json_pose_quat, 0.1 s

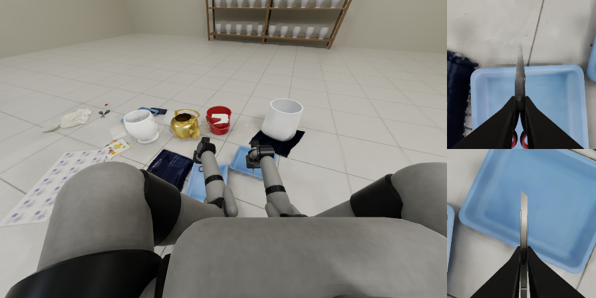R 559 -102 113, 47 1 -88, 4 -100 0, 8. L 588 163 112, 47 -7 -88, -14 -99 1, 12. Base. Camera 63 61 749, 69 0 -72, 0 -100 0
{"right": {"position": [0.559, -0.102, 0.113], "rotation": [0.003, -0.971, -0.019, -0.240], "gripper": 0.008}, "left": {"position": [0.588, 0.163, 0.112], "rotation": [0.020, 0.968, -0.067, 0.242], "gripper": 0.012}, "base": [0.000, 0.000, 0.000]}

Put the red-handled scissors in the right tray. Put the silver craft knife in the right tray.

{"right": {"gripper": 0.004}, "left": {"position": [0.588, 0.164, 0.111], "gripper": 0.009}, "base": [0.003, -0.009, -0.004]}
